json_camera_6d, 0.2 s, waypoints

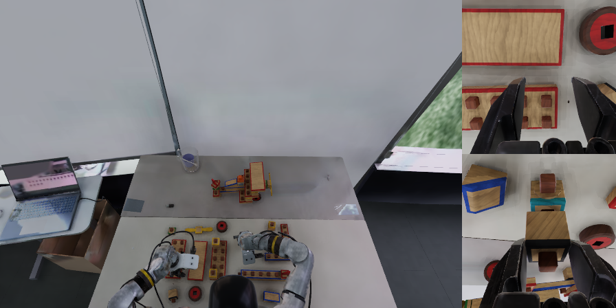R 54 352 1034, -7 19 98, -99 12 -9, 31. L -180 454 942, 26 64 72, -4 75 -66, 37. Camera 1086, -2 -65 -76
{"right": {"position": [0.054, 0.352, 1.034], "rotation": [0.137, 0.974, -0.182, -0.988, 0.122, -0.091], "gripper": 0.031}, "left": {"position": [-0.180, 0.454, 0.942], "rotation": [0.966, -0.136, -0.221, -0.044, 0.754, -0.656], "gripper": 0.037}}

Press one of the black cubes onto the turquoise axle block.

{"right": {"position": [0.053, 0.350, 1.032], "rotation": [0.137, 0.975, -0.176, -0.988, 0.121, -0.096], "gripper": 0.000}, "left": {"position": [-0.179, 0.454, 0.942], "rotation": [0.965, -0.135, -0.223, -0.046, 0.754, -0.655], "gripper": 0.037}}
